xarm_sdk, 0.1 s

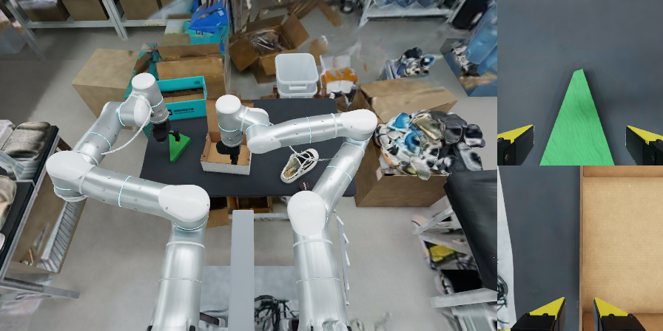R 618 74 129, 1 0 -100, 99 -11 1, 26. L 766 445 119, 0 0 -100, 13 99 0, 85. Camera -117 -18 1266, 53 2 -85, 0 -100 -2
right.set_servo_cartesian([617.9, 74.2, 129.5, 179.7, -0.3, 83.5])
right.set_gripper_position(256)
left.set_servo_cartesian([766.4, 445.2, 119.0, 179.8, 0.1, 172.6])
left.set_gripper_position(842)

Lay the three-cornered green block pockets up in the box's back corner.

right.set_servo_cartesian([617.8, 74.2, 129.4, 179.6, -0.4, 83.5])
right.set_gripper_position(255)
left.set_servo_cartesian([766.7, 444.7, 112.8, 179.5, 0.0, 172.3])
